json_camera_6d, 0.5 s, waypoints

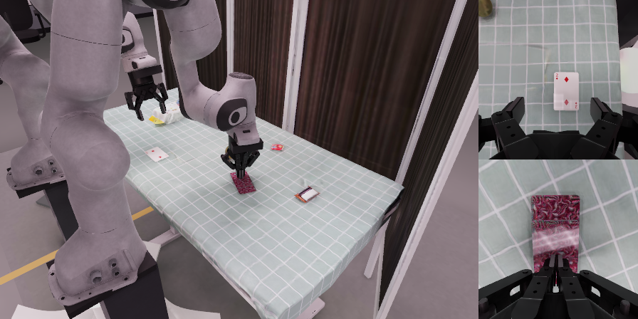R 4 43 1103, 0 82 57, -96 16 -23, 1. L -301 -156 1172, 22 92 32, -76 37 -54, 76. Camera 679, 0 -83 -56
{"right": {"position": [0.004, 0.043, 1.103], "rotation": [0.282, 0.544, -0.790, -0.960, 0.157, -0.234], "gripper": 0.001}, "left": {"position": [-0.301, -0.156, 1.172], "rotation": [0.618, 0.124, -0.776, -0.755, 0.367, -0.543], "gripper": 0.076}}

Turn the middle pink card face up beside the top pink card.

{"right": {"position": [0.001, 0.036, 1.110], "rotation": [0.282, 0.544, -0.791, -0.959, 0.156, -0.235], "gripper": 0.000}, "left": {"position": [-0.301, -0.156, 1.172], "rotation": [0.618, 0.122, -0.777, -0.755, 0.367, -0.543], "gripper": 0.076}}
